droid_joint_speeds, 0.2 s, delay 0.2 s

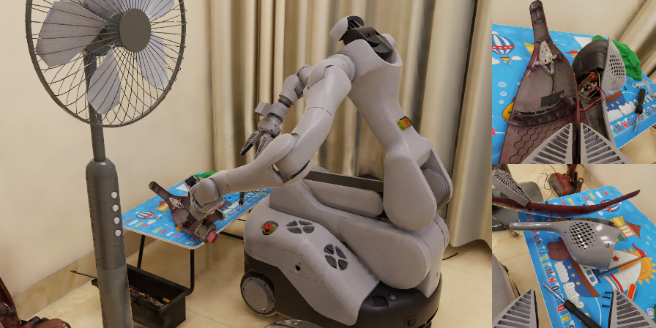R joints 15 -79 -83 -126 55 -33 28, 457 -74 198, 21 64 -74, 95 -30 0, 79. L joints 91 63 -11 -106 -68 19 -28, 419 258 95, 58 -62 -53, -42 -79 45, 5. Camera -689 1515 875, 56 -76 -34, -81 -59 0

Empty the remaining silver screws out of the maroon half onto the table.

[0.00, 0.00, 0.00, 0.00, 0.00, 0.00, 0.00, 0.33, 0.16, 0.02, 0.01, -0.21, 0.38, -0.19, 0.31, 1.00]
